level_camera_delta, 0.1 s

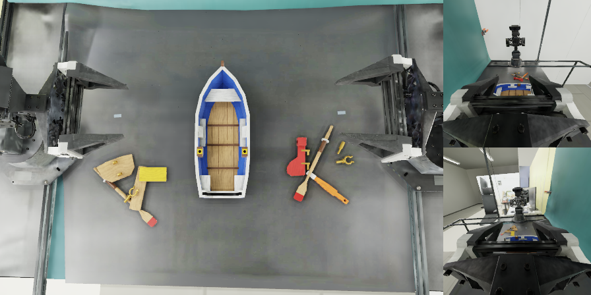R 171 494 148, -100 -8 2, 2 4 100, 78. L -187 525 157, 100 3 -1, -1 0 -100, 78. Camera 816, -3 98 18, 100 3 0

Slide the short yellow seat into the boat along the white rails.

L500510496499502507471
